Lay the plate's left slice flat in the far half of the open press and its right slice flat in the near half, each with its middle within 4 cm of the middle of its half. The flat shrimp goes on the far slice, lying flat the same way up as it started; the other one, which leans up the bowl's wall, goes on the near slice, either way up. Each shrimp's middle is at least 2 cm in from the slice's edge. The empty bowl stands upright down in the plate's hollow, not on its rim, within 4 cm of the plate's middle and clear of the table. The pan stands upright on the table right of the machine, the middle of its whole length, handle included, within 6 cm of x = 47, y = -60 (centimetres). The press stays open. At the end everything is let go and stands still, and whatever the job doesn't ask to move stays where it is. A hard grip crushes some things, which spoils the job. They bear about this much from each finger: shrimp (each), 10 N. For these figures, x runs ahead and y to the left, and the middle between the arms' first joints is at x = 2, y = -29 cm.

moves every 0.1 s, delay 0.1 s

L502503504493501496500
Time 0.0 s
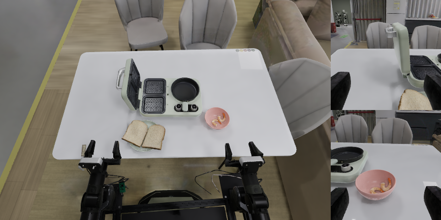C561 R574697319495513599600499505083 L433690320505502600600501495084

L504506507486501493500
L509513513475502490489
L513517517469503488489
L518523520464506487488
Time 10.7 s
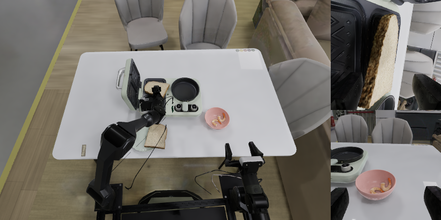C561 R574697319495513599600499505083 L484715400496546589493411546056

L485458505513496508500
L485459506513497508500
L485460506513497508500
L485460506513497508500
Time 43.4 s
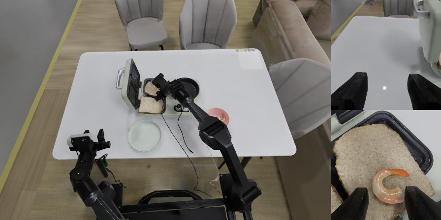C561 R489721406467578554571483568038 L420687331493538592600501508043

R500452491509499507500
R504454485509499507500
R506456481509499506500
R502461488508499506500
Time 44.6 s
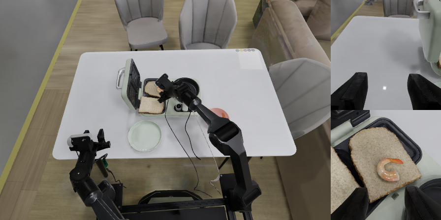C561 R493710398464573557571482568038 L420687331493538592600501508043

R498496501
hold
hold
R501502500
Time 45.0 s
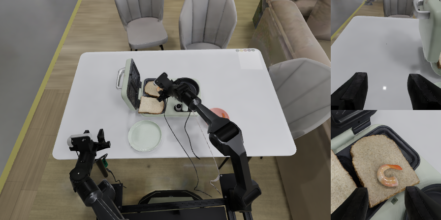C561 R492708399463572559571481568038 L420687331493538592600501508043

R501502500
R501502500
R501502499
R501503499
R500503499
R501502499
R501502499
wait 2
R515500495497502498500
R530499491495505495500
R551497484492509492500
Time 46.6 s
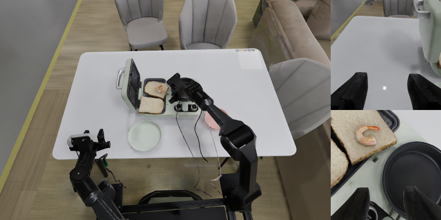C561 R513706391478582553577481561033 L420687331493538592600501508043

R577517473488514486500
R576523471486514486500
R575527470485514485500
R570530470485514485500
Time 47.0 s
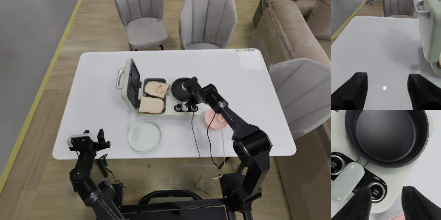C561 R537707382495589546583479551031 L420687331493538592600501508043

R566533470485515485500
R558532472486514486500
R552531474486513486500
R543527477487510487500
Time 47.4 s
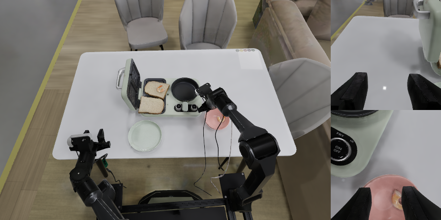C561 R554713374511593535588475541031 L420687331493538592600501508043

R537524479488509488500
R527519483490506490500
R520516487492504492500
R515514489493502493500
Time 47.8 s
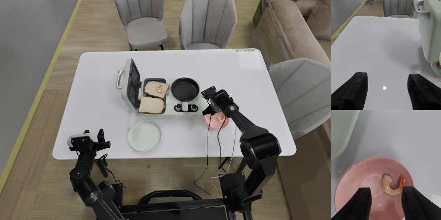C561 R562716371519594529589471535031 L420687331493538592600501508043

R514514490493501494500
R514514490493501494500
R513513490493501494500
R511511492493501495500
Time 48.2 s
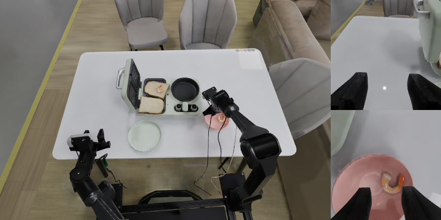C561 R563717370520594528589471535031 L420687331493538592600501508043

R508510494495501496500
R504507496497500498500
R502503498
hold
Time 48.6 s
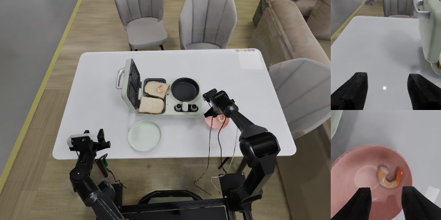C561 R565719368524594524588469535031 L420687331493538592600501508043

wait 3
R500512501499501500492
R501524502499503500492
R502531504500503500495
R503532508
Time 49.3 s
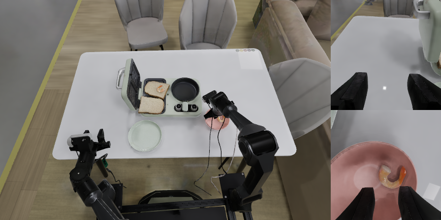C561 R566724367525595520588469535024 L420687331493538592600501508043

R503527510
R503522511
R501512508
R499505506
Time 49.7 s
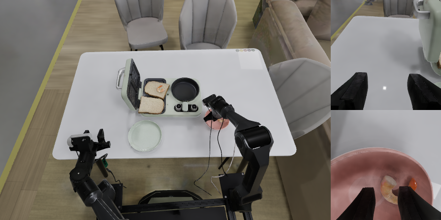C561 R568734369526595520589469534023 L420687331493538592600501508043

R498500504
R498498504
R498498503
R498498503
R499498503
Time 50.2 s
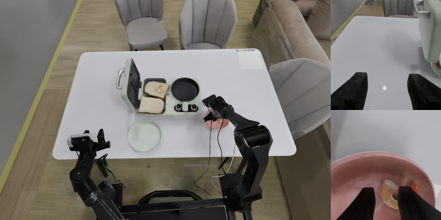C561 R568735369525594521589469534023 L420687331493538592600501508043

R499498502
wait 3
R500501500
R501503500
R501504501
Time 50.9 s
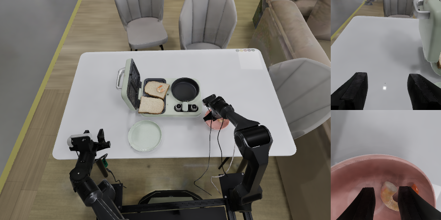C561 R567735370525594522589469533023 L420687331493538592600501508043

R502505502
R501505501
R501504500
R497504499496500504500
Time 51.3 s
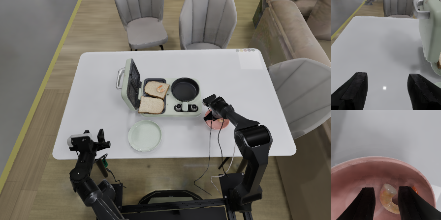C561 R568735370525594523589469533023 L420687331493538592600501508043

R493505497493500508500
R489505495489500512500
R487504493487500514500
R486503491486499515500
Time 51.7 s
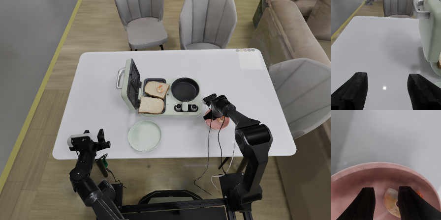C561 R566736371516597518592479534023 L420687331493538592600501508043

R485502490485499516500
R485501490486499516500
R486500490486499516500
R485500490489499512500
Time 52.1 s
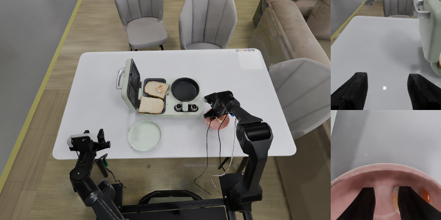C561 R563737369501600505593497535023 L420687331493538592600501508043

R484500490491499510500
R487493492494500507500
R491485494496500505500
R494483495497511504500
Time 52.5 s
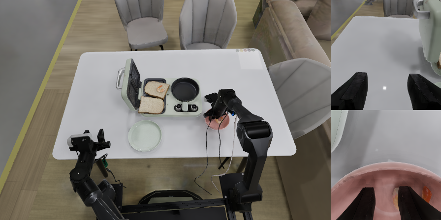C561 R561736368495600498593506536023 L420687331493538592600501508043

R495483495498521504500
R496483495499537505500
R497483494499546505500
R498485493499551505500
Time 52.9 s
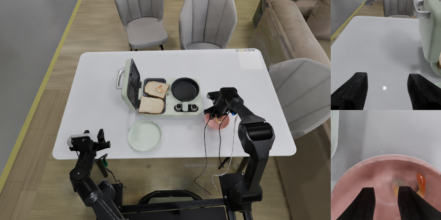C561 R562732368494600500599506512023 L420687331493538592600501508043

R498485493499553505500
R498486495500553505500
R499486496501554504500
R500487496501551504500
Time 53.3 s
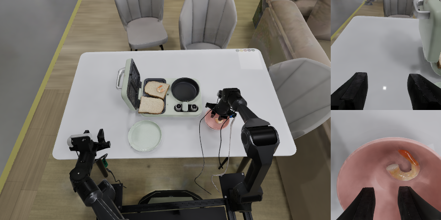C561 R563728366494600504589507454023 L420687331493538592600501508043

R501488496501547503500
R500490497501540502500
R499491497501534502500
R498493497501527502527
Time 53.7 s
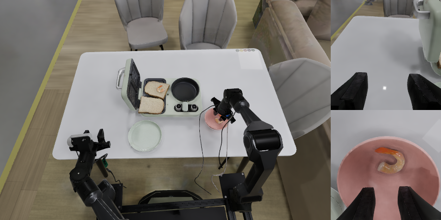C561 R565724365497600508553508416023 L420687331493538592600501508043

R497495497501522502527
R496497498500513502514
R495498499500506501500
R495499499
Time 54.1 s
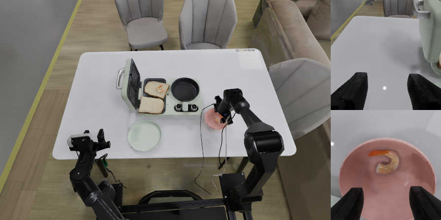C561 R565723365499600509532509406048 L420687331493538592600501508043

R495499499
R495499499
R495499499
R496499499
R497499499
R497499500
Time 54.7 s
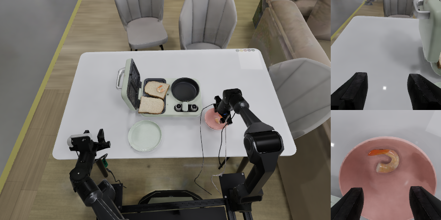C561 R565723365500600510532509406048 L420687331493538592600501508043

R498499500
hold
hold
hold
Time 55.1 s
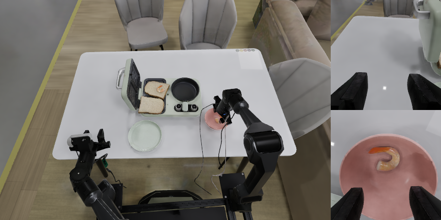C561 R564722365499600510532509406048 L420687331493538592600501508043

hold
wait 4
R504508501500502493493
R507516502500504487493
R509525503499506483500
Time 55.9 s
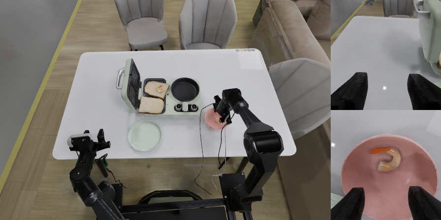C561 R565723365502599510531509405044 L420687331493538592600501508043

R510531503499506483500
R510532504500503488500
R509530504500501493500
R508521503500499496500
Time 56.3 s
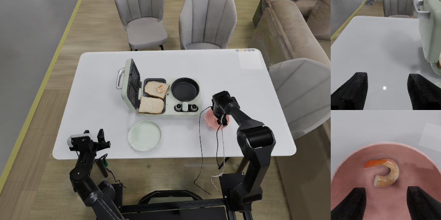C561 R566731366516598508525504403043 L420687331493538592600501508043

R506513501
R506507500
R506505499
R506505498
